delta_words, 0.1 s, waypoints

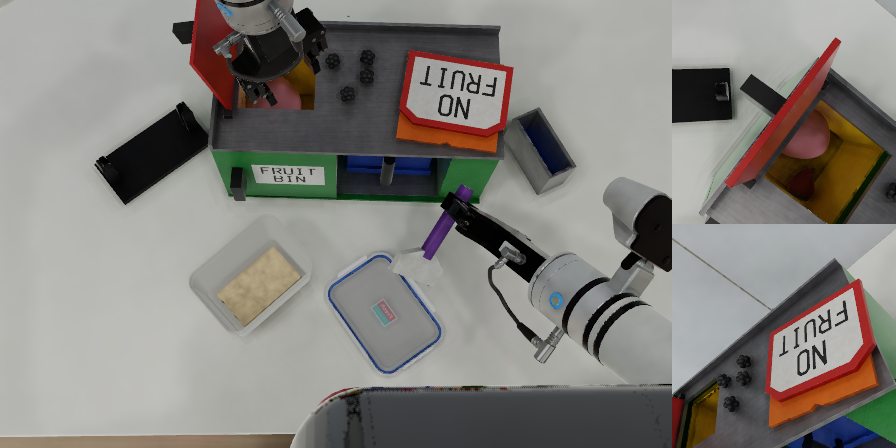R 124 659 240, -45 57 68, 73 68 -9, 15. L -45 587 347, 11 99 11, 80 -16 58, 47. Camera 791, 0 95 32, 100 0 0

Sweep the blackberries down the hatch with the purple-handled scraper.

R left 35 up 25 tipaway 16 tipleft 12 close 15 L right 10 up 10 near 50 tipnear 10 ccw 19 tipright 11 open 1
